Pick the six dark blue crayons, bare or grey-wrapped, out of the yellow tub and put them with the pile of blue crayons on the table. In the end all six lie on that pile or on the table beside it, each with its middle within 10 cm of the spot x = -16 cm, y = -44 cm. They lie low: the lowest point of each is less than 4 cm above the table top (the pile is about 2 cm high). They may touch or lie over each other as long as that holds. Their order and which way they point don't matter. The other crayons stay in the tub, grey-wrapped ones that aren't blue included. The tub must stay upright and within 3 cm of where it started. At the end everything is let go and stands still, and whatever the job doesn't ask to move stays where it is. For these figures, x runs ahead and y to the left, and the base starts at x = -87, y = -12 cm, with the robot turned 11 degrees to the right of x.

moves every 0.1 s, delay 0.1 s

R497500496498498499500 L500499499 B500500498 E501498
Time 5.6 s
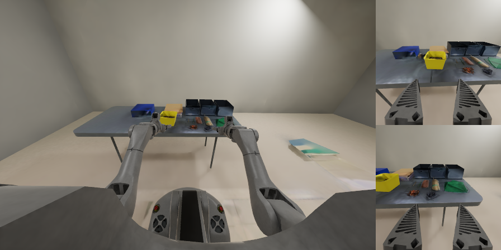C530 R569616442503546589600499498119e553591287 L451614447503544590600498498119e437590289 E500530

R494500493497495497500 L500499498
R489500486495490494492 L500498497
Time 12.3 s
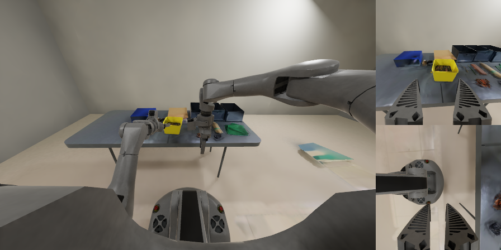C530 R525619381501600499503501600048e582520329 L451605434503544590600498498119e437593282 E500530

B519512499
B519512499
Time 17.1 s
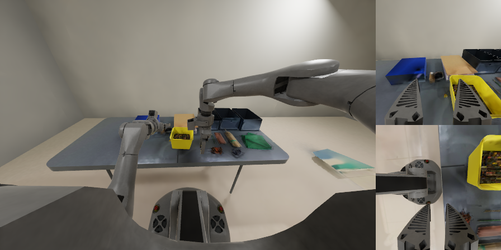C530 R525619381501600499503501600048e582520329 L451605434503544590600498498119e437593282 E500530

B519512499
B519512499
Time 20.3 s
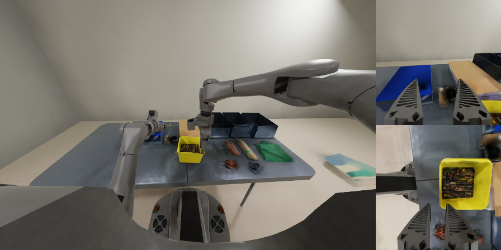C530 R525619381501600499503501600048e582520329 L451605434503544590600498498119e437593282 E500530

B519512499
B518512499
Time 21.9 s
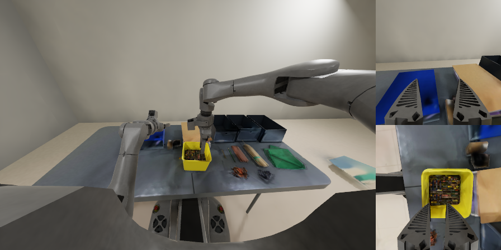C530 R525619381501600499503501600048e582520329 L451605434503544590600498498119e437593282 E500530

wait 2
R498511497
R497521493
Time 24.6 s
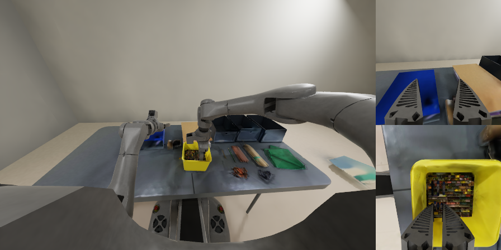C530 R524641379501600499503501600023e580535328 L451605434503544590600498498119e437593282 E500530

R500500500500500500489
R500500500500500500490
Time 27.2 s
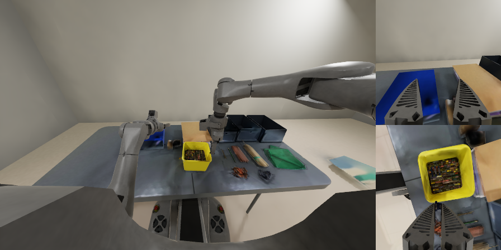C530 R544618376500600499524501597018e596522323 L451605434503544590600498498119e437593282 E500530

R571509488500530499500e537496475
R571507491501531499500
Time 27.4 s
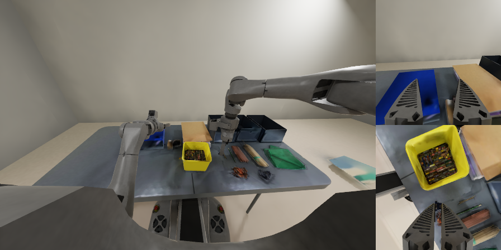C530 R557620373499600498544502590018e604522318 L451605434503544590600498498119e437593282 E500530

R572504497502531499500
R572506497502531499500
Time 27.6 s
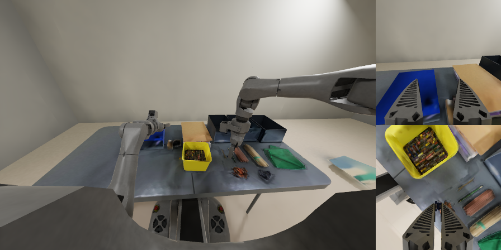C530 R571622370499600498562502578018e611520313 L451605434503544590600498498119e437593282 E500530

R571512495501530499500
R571516494501529499500
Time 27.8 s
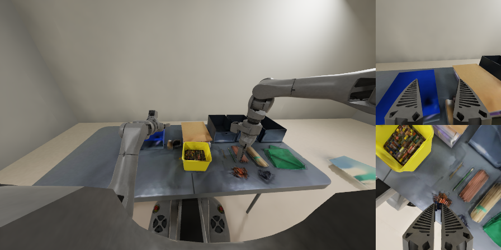C530 R584623368499600499578502563018e616520307 L451605434503544590600498498119e437593282 E500530

R570521489500527499500
R568523488500525500500e517506475
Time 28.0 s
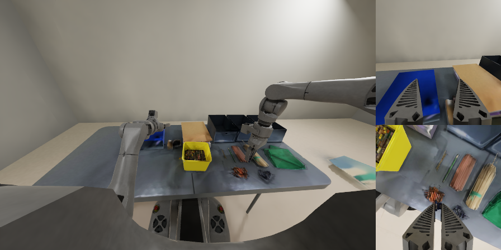C530 R598626367499600499589501546018e621522302 L451605434503544590600498498119e437593282 E500530

R560529490500517500500e512504480
R551528499502509500500
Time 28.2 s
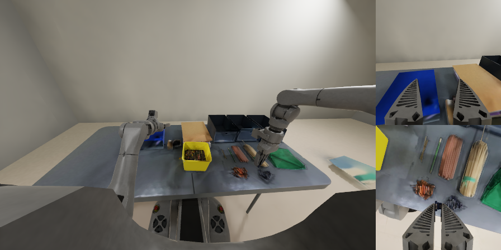C530 R611632363499600498595502532018e624524297 L451605434503544590600498498119e437593282 E500530

R532530500501504500500
R518532497
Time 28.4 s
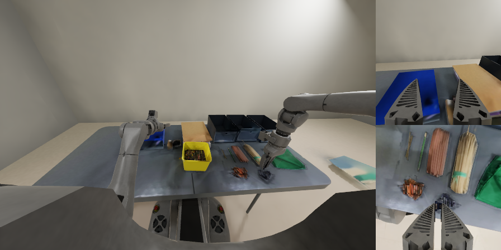C530 R620637363499600499596501527018e625525295 L451605434503544590600498498119e437593282 E500530

R508524498
R504516499
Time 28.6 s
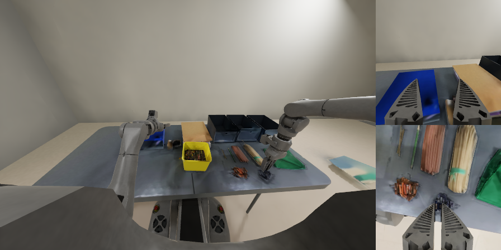C530 R622643362499600499597501526018e625527295 L451605434503544590600498498119e437593282 E500530

R503511500
R502510500e499496502
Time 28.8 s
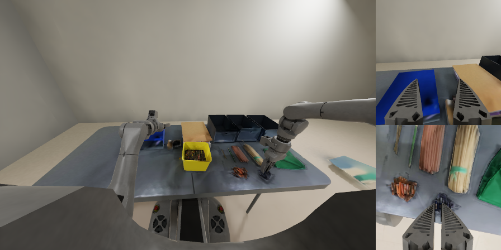C530 R623645362499600499597502526018e625528295 L451605434503544590600498498119e437593282 E500530

R502507500500499499514e500495501
R500498509502499500508
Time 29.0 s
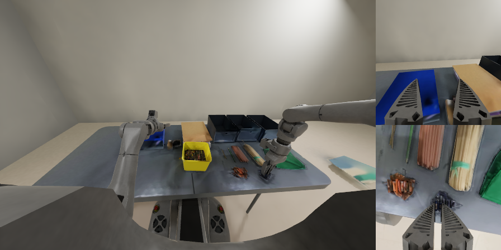C530 R623648360499600497597502526020e624528295 L451605434503544590600498498119e437593282 E500530

R501499505
R502500503
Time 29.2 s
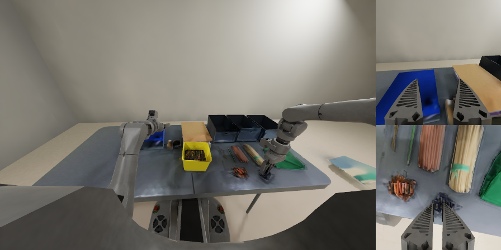C530 R623647361499600498596502526027e624527296 L451605434503544590600498498119e437593282 E500530

R502501503
R502501503
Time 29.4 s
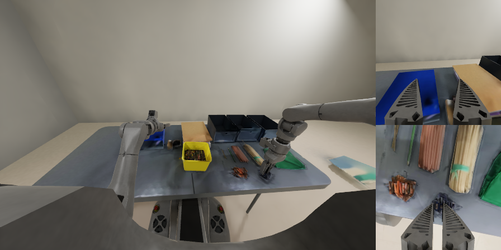C530 R623647362498600498596502526026e624527296 L451605434503544590600498498119e437593282 E500530

R502501501
hold
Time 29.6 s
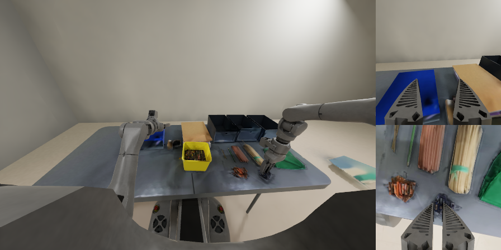C530 R623647362499600499596502526026e624527296 L451605434503544590600498498119e437593282 E500530

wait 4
R499490500
R498479500
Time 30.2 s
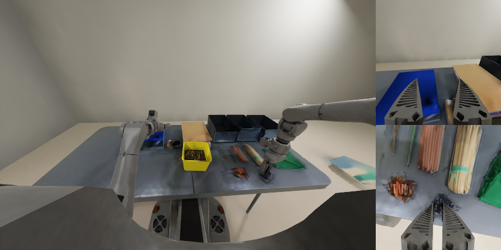C530 R623647362499600499596501527026e624527295 L451605434503544590600498498119e437593282 E500530

R488465502500498500500
R476457504501495500500
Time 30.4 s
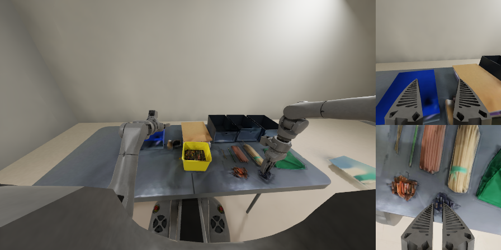C530 R622642362499600499596501528026e625525295 L451605434503544590600498498119e437593282 E500530

R456462508501488500508
R444470509500483500508e490477517
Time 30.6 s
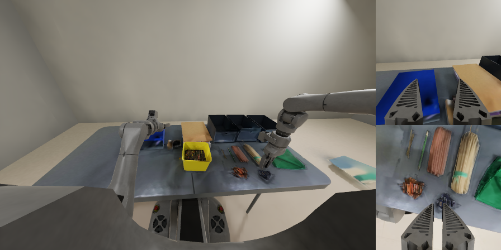C530 R616635363500600499595501533028e625522296 L451605434503544590600498498119e437593282 E500530

R435476509500478501510e485475523
R433477513501476501506
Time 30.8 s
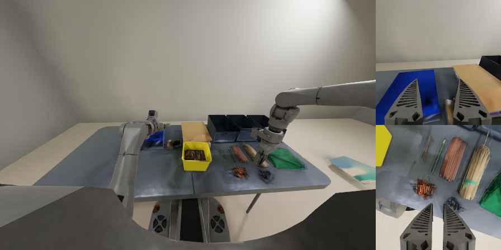C530 R605630364500600498589501545034e623518299 L451605434503544590600498498119e437593282 E500530

R432479512501474500509
R432481511500472500507
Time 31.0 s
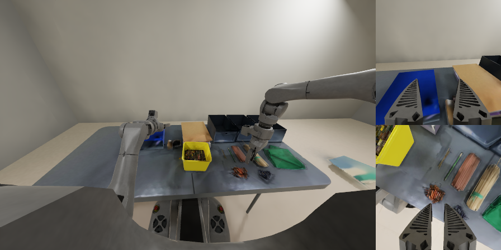C530 R592626366500600499580501560039e619514304 L451605434503544590600498498119e437593282 E500530

R431483510500472500506
R431484510500472500500
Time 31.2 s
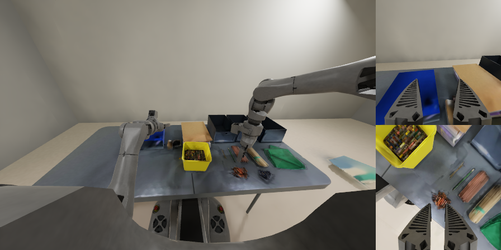C530 R579623369500600499567501574044e614510310 L451605434503544590600498498119e437593282 E500530

R431488509500472501500e462477527
R429491509500472501500e458481525
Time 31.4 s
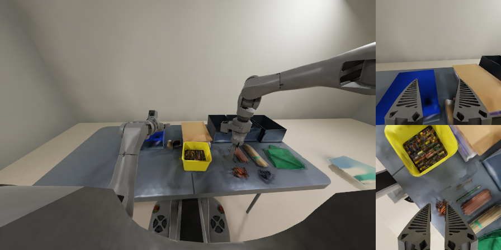C530 R566621371500600498551501586046e607507315 L451605434503544590600498498119e437593282 E500530

R431494511501474500500
R430498509500475500500
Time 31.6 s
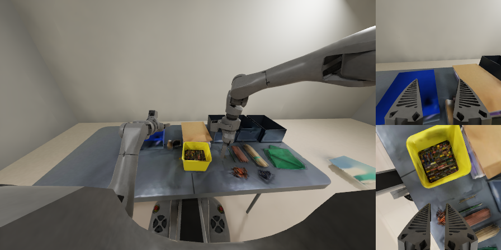C530 R552619373500600499534501594046e599504320 L451605434503544590600498498119e437593282 E500530

R431503506499478500500
R429503506499480500500
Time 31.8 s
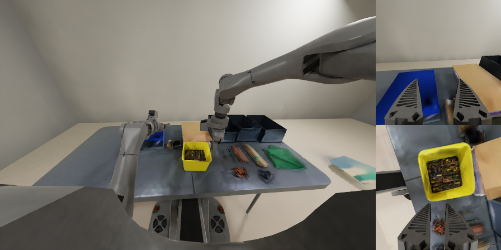C530 R539619376501600499517501598046e589503325 L451605434503544590600498498119e437593282 E500530

R437505505500488500500
R444507503500495500500e456521511
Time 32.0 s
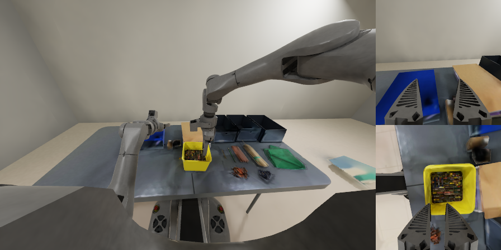C530 R525619378501600500505500600046e579504328 L451605434503544590600498498119e437593282 E500530

R461507501e467521507
R476509498
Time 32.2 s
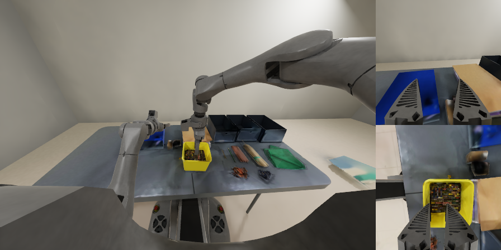C530 R515620380500600500502500600046e571508330 L451605434503544590600498498119e437593282 E500530

R488505498
R496501498
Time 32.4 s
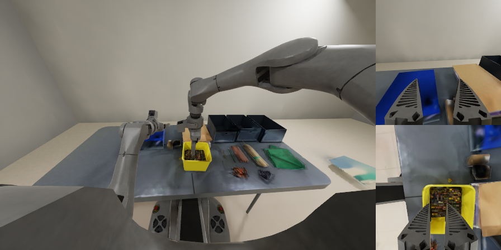C530 R511621380501600500502500600046e567510331 L451605434503544590600498498119e437593282 E500530

R499499498
hold
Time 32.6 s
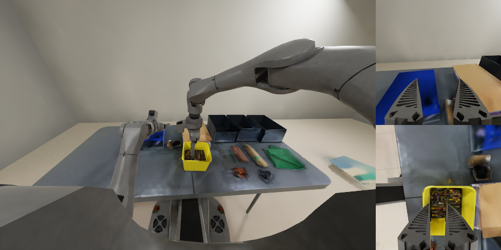C530 R510622380501600500502500600046e567511331 L451605434503544590600498498119e437593282 E500530

hold
hold
hold
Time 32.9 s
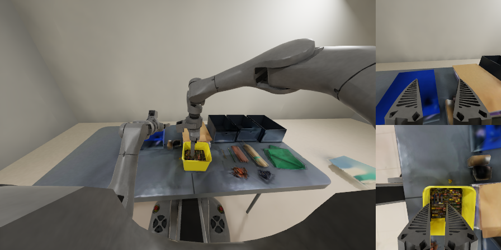C530 R510622379501600500502500600046e566511331 L451605434503544590600498498119e437593282 E500530

hold
hold
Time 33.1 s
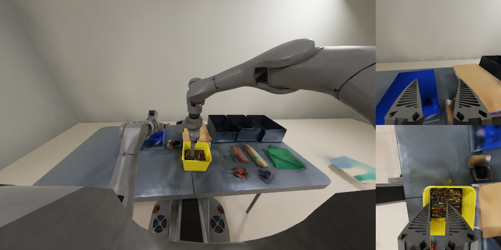C530 R510621379501600499502501600046e566511331 L451605434503544590600498498119e437593282 E500530

R500510499
R500520499
R500532500
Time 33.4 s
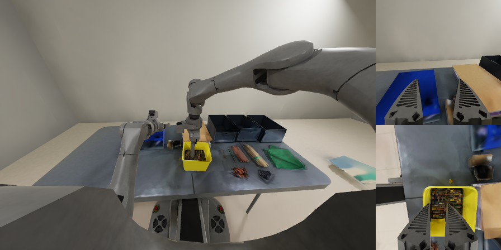C530 R510624379501600499503501600046e566512331 L451605434503544590600498498119e437593282 E500530

R500539500
R500535499
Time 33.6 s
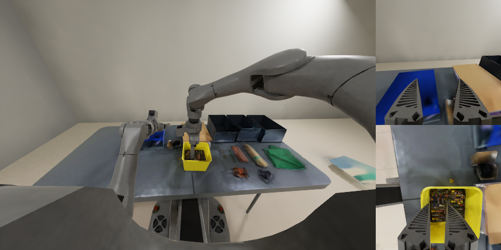C530 R510630379501600499503501600046e566516331 L451605434503544590600498498119e437593282 E500530

R500527499
R500519501
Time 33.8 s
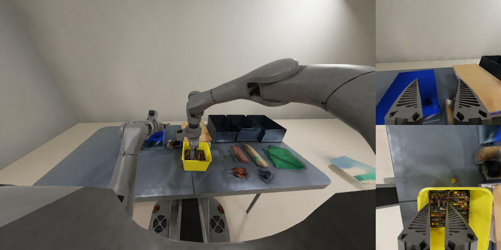C530 R510636379501600499503501600046e565521331 L451605434503544590600498498119e437593282 E500530

R500515501
R499508501
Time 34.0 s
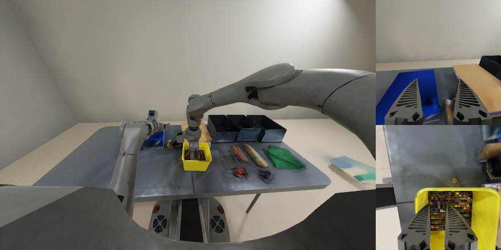C530 R510640379501600499503501600046e565523331 L451605434503544590600498498119e437593282 E500530

R500503501
R500501502
